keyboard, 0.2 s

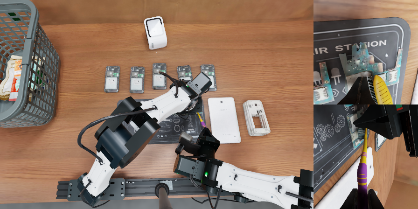R 184 708 133, 19 48 85, 11 -88 47, 11. L 144 764 234, 30 95 6, 95 -30 1, 0. Camera 783, 0 95 32, 100 0 0

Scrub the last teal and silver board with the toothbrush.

R> a12 f1 w21 l1 x11 L> s1
